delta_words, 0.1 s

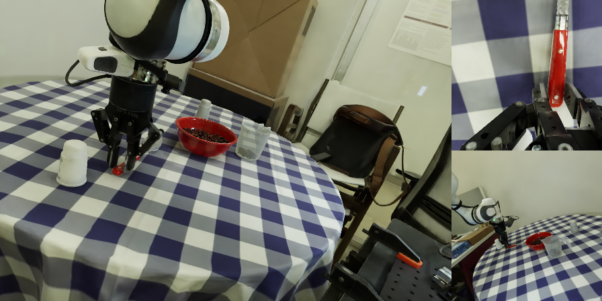R -118 287 507, 1 100 -1, 98 -2 -19, 26. Camera 306, 11 37 92, 96 -29 0

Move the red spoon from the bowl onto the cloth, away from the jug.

R left 3 down 1 away 1 tipaway 1 cw 1 tipleft 1 open 14
